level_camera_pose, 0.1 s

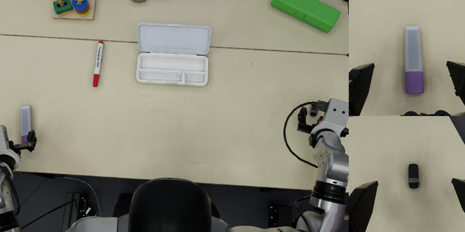R 375 870 235, 22 66 72, 96 1 -29, 81. L -404 870 179, -12 65 75, 99 -1 17, 81. Camera 933, 0 97 26, 100 0 0
R594718309522566572596501471081 L399718295488565575599499517081

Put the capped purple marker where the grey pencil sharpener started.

done
